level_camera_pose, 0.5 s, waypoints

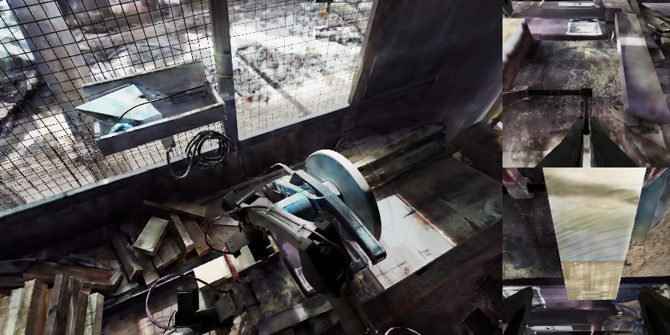R 1 818 440, 13 99 6, -41 0 91, 90. L -52 867 258, 80 46 38, 44 -1 -90, 5. Camera 908, -2 71 70, 100 3 0
R500705360513599506459500591090 L487717315580546538544499410005

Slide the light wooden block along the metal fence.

R501706362516599506458501591090 L487716315581545537542499409002
